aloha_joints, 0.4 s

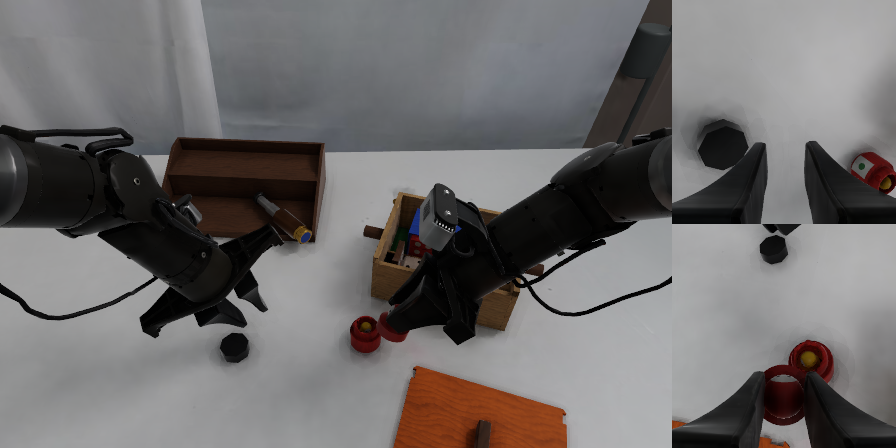R joints -5 113 -62 60 56 -104, 318 -73 83, -5 72 -69, 95 -17 -25, 22. L joints -15 107 -60 -29 33 -28, 339 99 62, 20 -35 -91, 43 -81 40, 22. Camera 16 -10 485, 74 1 -67, 1 -100 -1
[-0.260, 1.867, -1.044, -0.500, 0.571, -0.487, 0.22, -0.092, 1.979, -1.080, 1.052, 0.971, -1.819, 0.22]

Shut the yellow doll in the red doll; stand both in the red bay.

[-0.260, 1.867, -1.044, -0.500, 0.571, -0.487, 0.23, -0.073, 1.993, -1.104, 1.041, 0.954, -1.790, 0.00]
